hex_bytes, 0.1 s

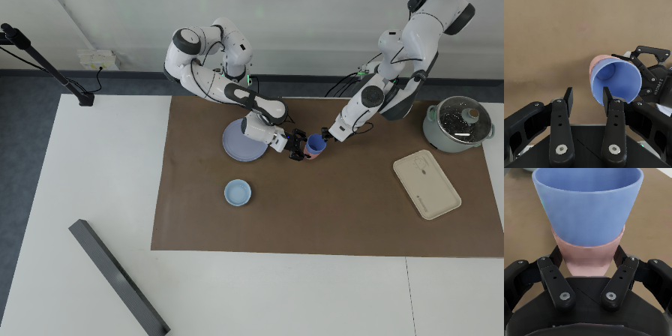R 267 1212 469, 88 45 -14, -16 -1 -99, 73. L 329 1084 466, -10 100 2, -99 -10 -4, 43. Camera 1300, 0 95 30, 100 0 0

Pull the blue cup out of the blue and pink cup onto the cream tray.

8008008008008008009F6800800800800800800862
